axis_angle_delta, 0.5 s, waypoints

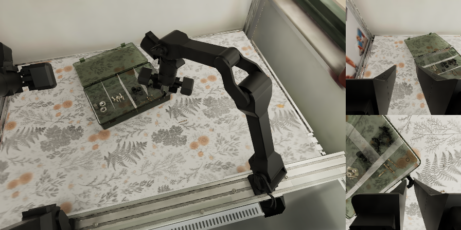R 376 -73 82, 11 10 -99, -41 -90 -14, 10. L 352 300 282, 74 -1 -67, -2 -100 -1, 35. Camera -119 7 716, 52 -12 -84, -23 -97 0

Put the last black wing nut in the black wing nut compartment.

right position: 7.6 2.8 0.3; rotation: -0.12 -0.33 0.94 33.6; gripper: 0.0
left position: 0.0 0.0 0.0; rotation: 0.55 0.83 -0.05 0.1; gripper: 3.5
